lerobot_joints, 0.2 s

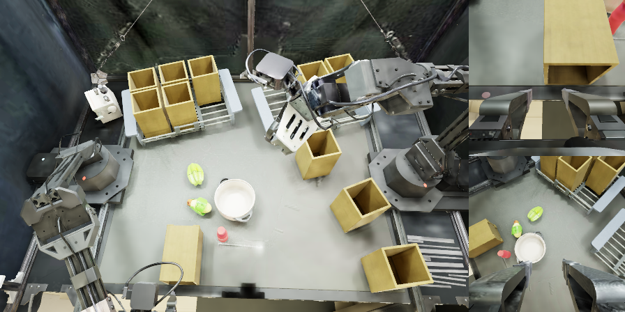R joints 19 0 -15 -25 84 48, -54 -45 354, 25 46 -85, 87 -49 -1, 34. L joints -63 50 -31 20 110 -150, -340 210 51, 67 0 -74, 1 -100 1, 40. Camera -380 9 831, 49 4 -87, 4 -100 -3
{"right_j1.pos": 18.8, "right_j2.pos": -0.3, "right_j3.pos": -15.4, "right_j4.pos": -24.5, "right_j5.pos": 84.3, "right_j6.pos": 47.7, "right_grip.pos": 63, "left_j1.pos": -62.6, "left_j2.pos": 50.3, "left_j3.pos": -30.6, "left_j4.pos": 20.0, "left_j5.pos": 109.7, "left_j6.pos": -149.9, "left_grip.pos": 73}

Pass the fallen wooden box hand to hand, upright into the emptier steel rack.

{"right_j1.pos": 18.8, "right_j2.pos": -0.3, "right_j3.pos": -15.5, "right_j4.pos": -24.5, "right_j5.pos": 84.3, "right_j6.pos": 47.7, "right_grip.pos": 63, "left_j1.pos": -62.2, "left_j2.pos": 49.9, "left_j3.pos": -27.4, "left_j4.pos": 20.7, "left_j5.pos": 108.4, "left_j6.pos": -150.2, "left_grip.pos": 73}
